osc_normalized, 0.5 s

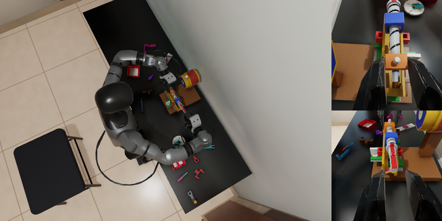R 315 -113 165, -4 92 -38, 100 4 0, 24. L 306 53 147, 2 -78 -62, -100 -7 5, 26. Camera 87 -322 1257, 12 25 -96, 90 -44 0

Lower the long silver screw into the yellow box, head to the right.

[-0.001, 0.072, -0.039, 0.005, 0.017, 0.019, 0.40, 0.000, 0.000, 0.000, 0.000, 0.000, 0.000, 1.00]
